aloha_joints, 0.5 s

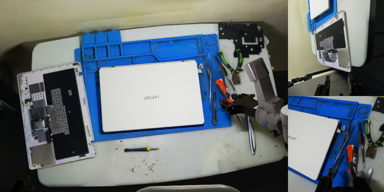R joints -22 21 11 -119 5 61 36, 347 -238 73, 47 37 -80, 31 -92 -25, 37. L joints 68 11 -34 -114 68 -42 3, 180 342 83, 78 -30 -54, -56 3 -83, 39. Camera 99 38 1147, 26 -3 -97, -12 -99 0
[1.183, 0.188, -0.585, -1.987, 1.191, -0.731, 0.055, 0.56, -0.380, 0.368, 0.188, -2.069, 0.090, 1.070, 0.632, 0.53]

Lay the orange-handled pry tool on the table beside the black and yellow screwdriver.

[1.183, 0.188, -0.585, -1.987, 1.191, -0.731, 0.055, 0.57, -0.351, 0.416, 0.239, -2.005, 0.113, 1.050, 0.679, 0.55]
